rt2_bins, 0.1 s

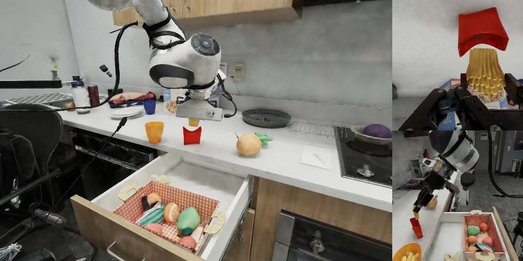R 684 207 330, 43 58 -70, -72 68 12, 52. Camera 173 -346 551, 64 68 -36, 73 -69 -1

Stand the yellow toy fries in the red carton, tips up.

0 128 130 128 126 126 130 221
